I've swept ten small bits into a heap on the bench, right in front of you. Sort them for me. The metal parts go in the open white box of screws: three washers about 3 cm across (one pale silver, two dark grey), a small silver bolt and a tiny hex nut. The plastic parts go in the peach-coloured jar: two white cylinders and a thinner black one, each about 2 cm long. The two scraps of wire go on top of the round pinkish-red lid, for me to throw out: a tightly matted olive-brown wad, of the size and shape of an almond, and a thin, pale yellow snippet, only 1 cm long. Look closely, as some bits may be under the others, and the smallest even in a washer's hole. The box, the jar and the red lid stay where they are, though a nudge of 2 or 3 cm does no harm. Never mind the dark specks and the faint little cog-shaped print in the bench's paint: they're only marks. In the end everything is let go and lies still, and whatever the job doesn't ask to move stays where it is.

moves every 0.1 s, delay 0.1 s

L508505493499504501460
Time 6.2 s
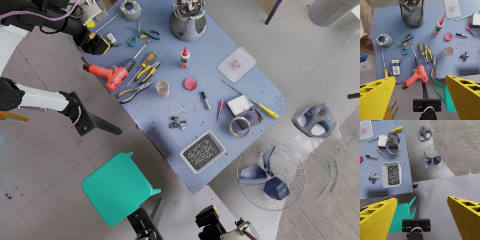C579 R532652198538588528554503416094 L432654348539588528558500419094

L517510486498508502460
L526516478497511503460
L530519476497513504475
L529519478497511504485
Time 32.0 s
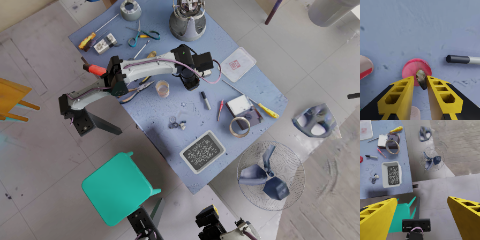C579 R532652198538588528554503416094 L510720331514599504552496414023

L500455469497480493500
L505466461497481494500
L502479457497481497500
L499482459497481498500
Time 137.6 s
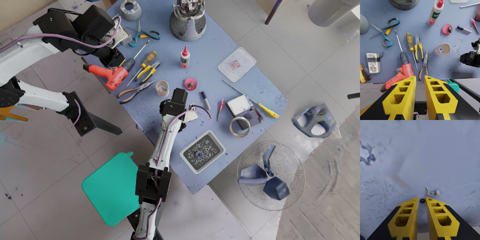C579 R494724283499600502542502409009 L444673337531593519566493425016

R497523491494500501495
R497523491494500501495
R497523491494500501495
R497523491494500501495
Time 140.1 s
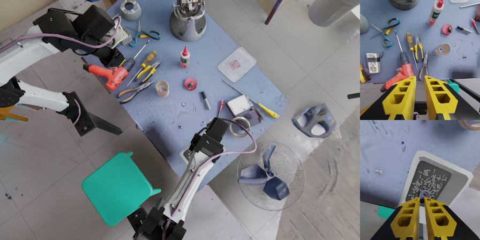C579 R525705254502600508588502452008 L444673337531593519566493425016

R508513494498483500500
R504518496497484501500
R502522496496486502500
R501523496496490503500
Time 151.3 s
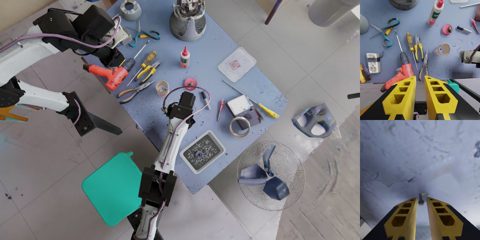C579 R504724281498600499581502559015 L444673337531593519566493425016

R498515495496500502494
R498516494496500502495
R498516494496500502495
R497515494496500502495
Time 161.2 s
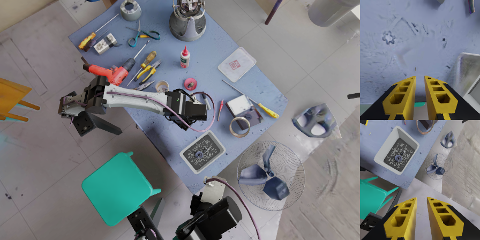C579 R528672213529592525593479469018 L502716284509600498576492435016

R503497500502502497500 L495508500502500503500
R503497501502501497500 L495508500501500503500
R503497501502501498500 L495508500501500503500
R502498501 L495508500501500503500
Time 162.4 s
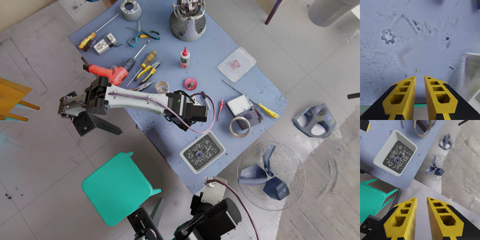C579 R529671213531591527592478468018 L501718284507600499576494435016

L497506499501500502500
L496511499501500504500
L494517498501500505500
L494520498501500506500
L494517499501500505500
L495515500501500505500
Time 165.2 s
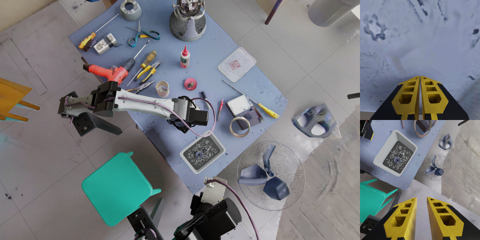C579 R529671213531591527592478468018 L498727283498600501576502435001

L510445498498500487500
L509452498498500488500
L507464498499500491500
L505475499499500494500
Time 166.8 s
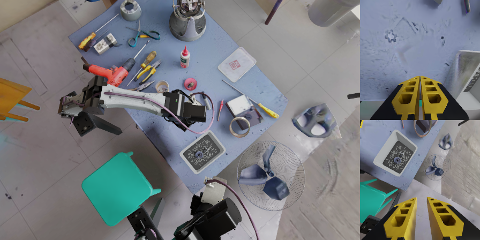C579 R529671213531591527592478468018 L501714283509600499575493435001

L501494502500503498500
L501487504500506497500
L503486511502514496500
L504486517503520496500
L504492521504525498500
L504496527505527499500
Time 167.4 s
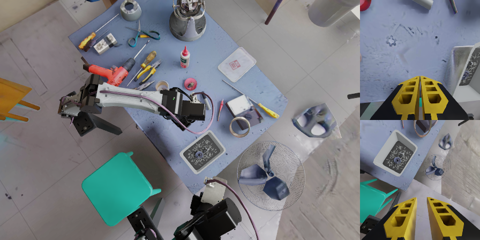C579 R529671213531591527592478468018 L501709285513599500564492424001

L505498528505528499500
L505501527506530499500
L505502525506530499500
L506503525506531499500
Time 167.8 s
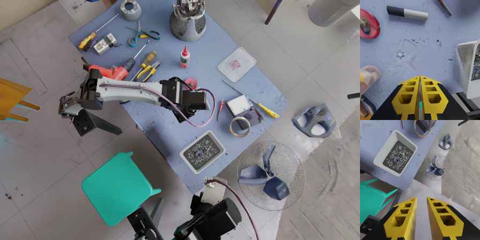C579 R529671213531591527592478468018 L502708294514599501542495410001

L507504526506531499500
L507505526506531500500
L506507526506530501500
L506511525506530501500
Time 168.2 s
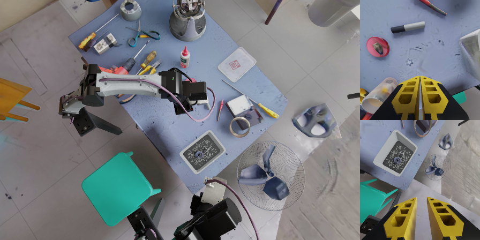C579 R529671213531591527592478468018 L504705302518598503516500401001

L505517525506530503500
L504521525506530504500
L505521526507530503500
L504520526507530503500
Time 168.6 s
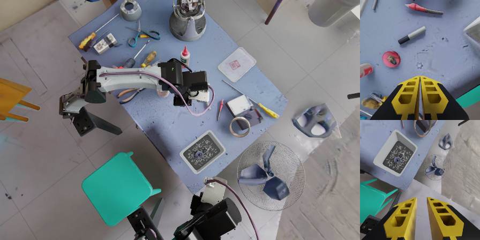C579 R529671213531591527592478468018 L505704310519598504489506401001

L505519526507530503500
L507519526507530502500
L507519526507530503500
L505520526507530503500
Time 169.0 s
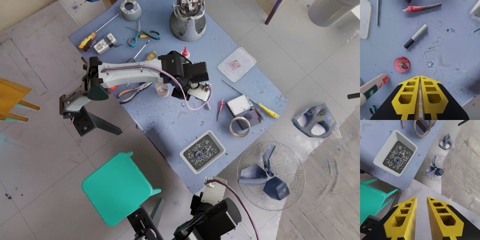C579 R529671213531591527592478468018 L507704318521598505463513408001

L506520526507530503500
L504521526507530503500
L506520525508530503500
L505520525508530503500
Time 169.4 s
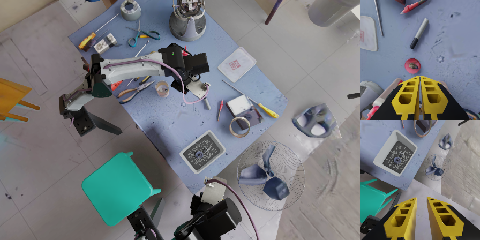C579 R529671213531591527592478468018 L509703326523597507439520423001

L506521525508530503500
L505522526508530503500
L504524526508529504500
L504525526508529504500
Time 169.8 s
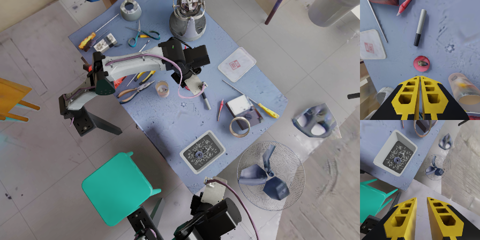C579 R529671213531591527592478468018 L512703333526596508421526444001

L505528523507529504500
L504531520506526505500
L503530515504521505500
L501531510502514505500
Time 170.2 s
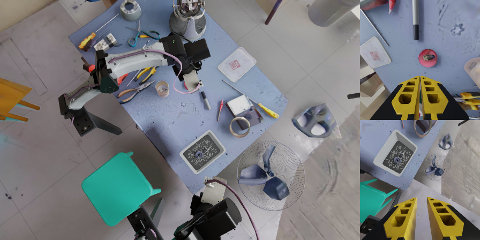C579 R529671213531591527592478468018 L514706340527596509410529467001

L500530506500508505500
L500530505499504505500
L500533505498502505500
L500534506498501505500
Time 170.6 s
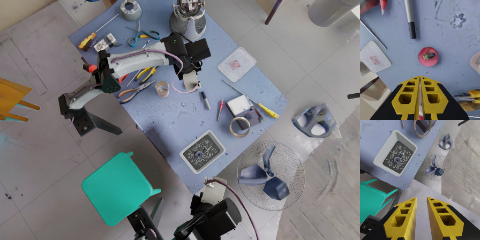C579 R529671213531591527592478468018 L514708340526596509408527473001

L500532506498501505500
L500528506498501504500
L500525506498500504500
L498523505498500504500
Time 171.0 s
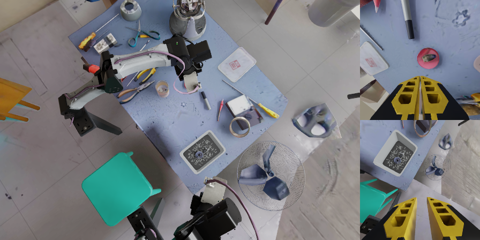C579 R529671213531591527592478468018 L515710340525597508407526473001

L498522505498500503500
L497523504498500504500
L497523504498500504500
L498520504498500503500
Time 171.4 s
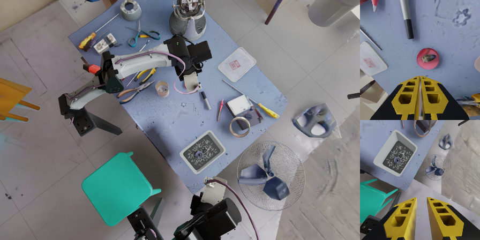C579 R529671213531591527592478468018 L515711340524597508407526473001

L498520505498500503500
L498520505498500503500
L498520504498500503500
L498520504498500503500
L498520504498500503500
L498520504498500503500
L498520504498500503500
L498519504498500503500
L499518502498501503500
L499513499
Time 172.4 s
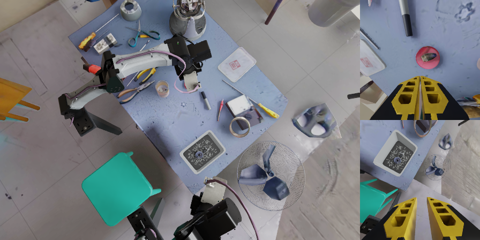C579 R529671213531591527592478468018 L514715342522597508407524473001

L501506497
L501501497
L501501497
L501500497
L501501497
L501500497
L501500497
L501501497
L501500497
L500506496499500501500
L500511495498501502500
L499516494498501503500
L499519493498501504500
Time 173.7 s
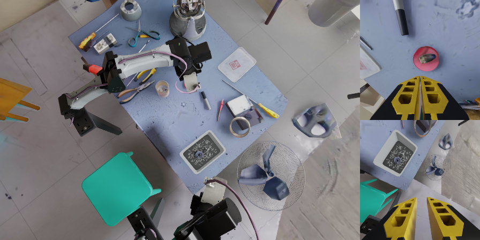C579 R529671213531591527592478468018 L513717342521598508406522473001

L499519493498501504500
L499517493498501503500
L500512494
L501509495499501501500
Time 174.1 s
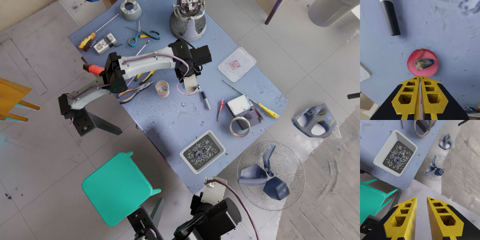C579 R529671213531591527592478468018 L512723342517598506405518473001

L502506495
L503504496
L502504496499501500510
L502504496499501501510
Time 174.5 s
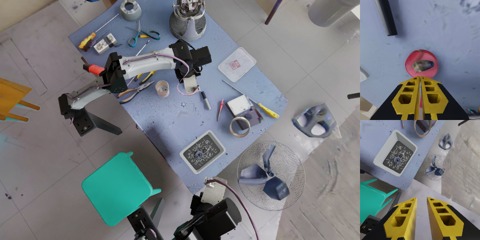C579 R529671213531591527592478468018 L512723342517598506405518473004

L502505495499501501507
L501504495
L499502495
L499501495
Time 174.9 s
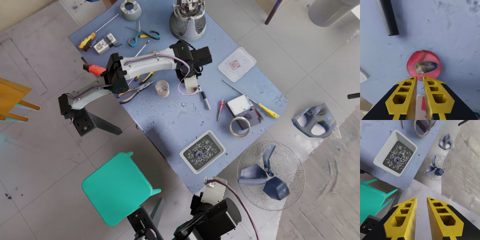C579 R529671213531591527592478468018 L513724342517598507406518473011

L499488495499501499500
L499475495500501497500
L499455495501501493500
L499433494502501489500
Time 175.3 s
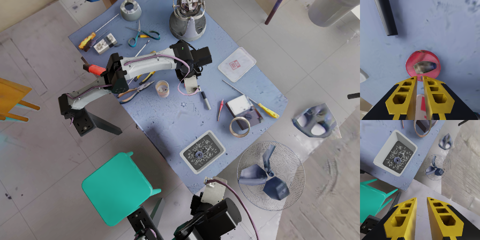C579 R529671213531591527592478468018 L512724342516599506405517473011

L502413495504501484500
L504427496503501485500
L502432496503501486500
L490443492502501491500
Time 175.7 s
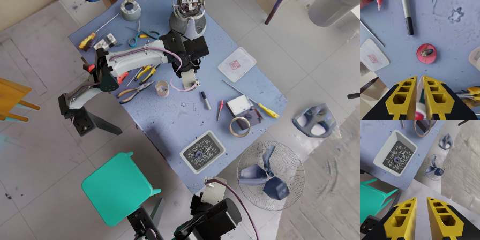C579 R529671213531591527592478468018 L513702342529595510408530474011

L478444488501501493500
L472450486500501495500
L475455488500501495500
L482467489500501496500
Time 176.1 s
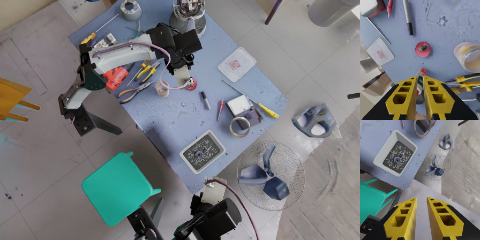C579 R529671213531591527592478468018 L504691339530595510409532474011

L485480490
L489487491
L491486492
L494481493500501496500
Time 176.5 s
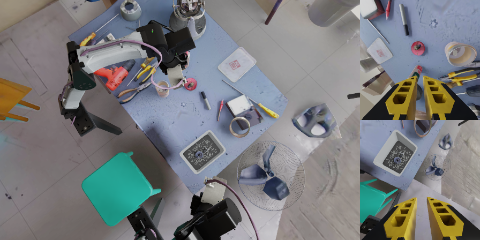C579 R529671213531591527592478468018 L500690338528596510408529474011

L493479493500501496500
L493479493500501496500
L491481492500501497500
L490482492
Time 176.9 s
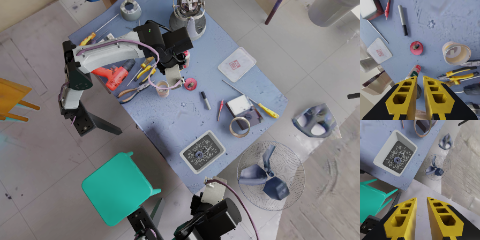C579 R529671213531591527592478468018 L498689337528596510408529474011

L493483493500501497500
L496484494500501497500
L499485495500501497500
L499485495500501497500
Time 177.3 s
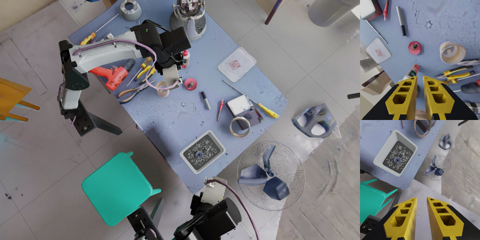C579 R529671213531591527592478467018 L496688337527596510408529474011

L499485495500501497500
L499485495500501496500
L499485495500501496500
L499485495500501496500
L500485495500501496500
L500485495500501496500
L500485495500501496500
L500485495500501496500
L500485495500501496500
L500486495500501496500
L500490496
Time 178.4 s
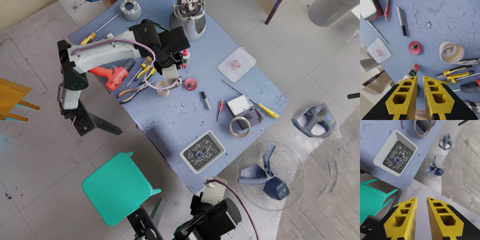C579 R529671213531591527592478467018 L496686337529595510409531474011

L500496498
hold
L501503499
L501502499
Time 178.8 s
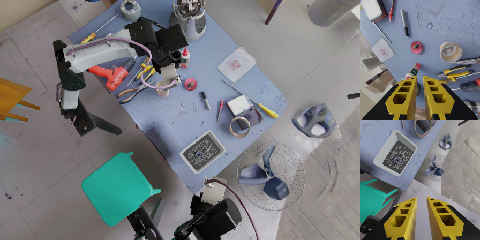C579 R529671213531591527592478467018 L496684336531595510409532474011

L501502499
L501502499
L501502499
L501502499
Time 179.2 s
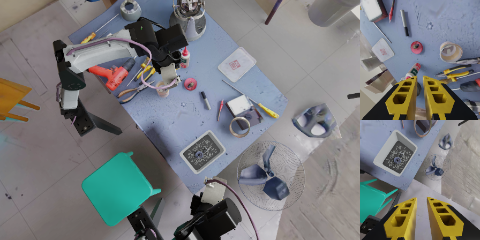C579 R529671213531591527592478467018 L496684336531595510409532474011

L501502499
L501502499
L501502499
L501502500
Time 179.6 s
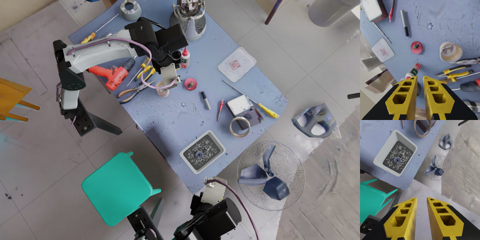C579 R529671213531591527592478467018 L496684336531595510409532474011

hold
hold
hold
hold
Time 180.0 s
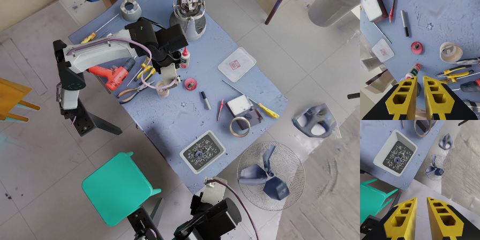C579 R529671213531591527592478467018 L496684336531595509409532474011

done
